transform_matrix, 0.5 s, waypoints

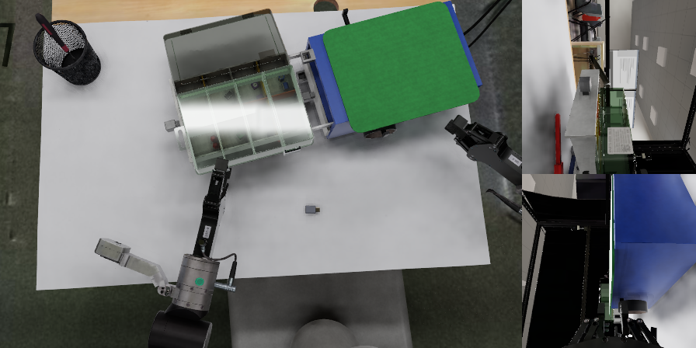R 388 -188 100, 68 73 -1, 0 -1 -100, 19. L 334 199 109, 96 -28 0, 0 0 100, 61. Camera 204 146 816, 17 -1 -98, -6 -100 0
right matrix: 0.734 0.002 0.679 0.388 -0.679 -0.009 0.734 -0.188 0.008 -1.000 -0.006 0.100; gripper: 0.019
left matrix: 0.276 0.000 0.961 0.334 0.961 -0.002 -0.276 0.199 0.002 1.000 -0.001 0.109; gripper: 0.061

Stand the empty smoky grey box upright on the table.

right matrix: 0.734 0.002 0.679 0.388 -0.679 -0.010 0.734 -0.188 0.008 -1.000 -0.006 0.100; gripper: 0.020
left matrix: 0.275 -0.001 0.961 0.347 0.961 -0.002 -0.275 0.195 0.002 1.000 0.000 0.111
